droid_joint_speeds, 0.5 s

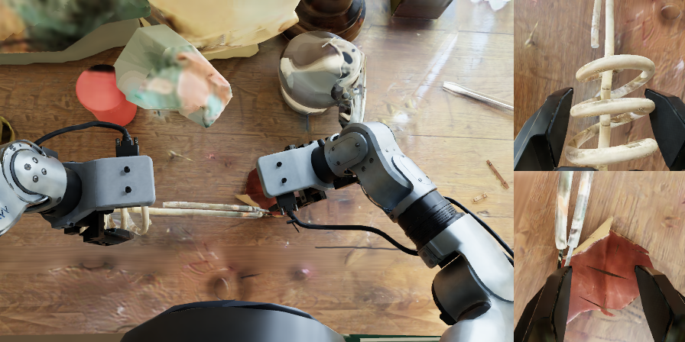R joints -55 -37 49 18 5 5 70, 249 -36 15, -19 58 -79, 95 30 -1, 45. L joints 50 125 51 -26 -63 31 -44, 197 143 111, -4 -40 -92, -98 -15 11, 54. Camera 129 18 689, 21 -5 -98, 4 -100 6

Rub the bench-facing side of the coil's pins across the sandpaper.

[0.00, 0.00, 0.00, 0.01, 0.00, 0.00, 0.00, 0.46, 0.00, -0.11, -0.05, 0.10, 0.17, -0.11, -0.16, 0.37]
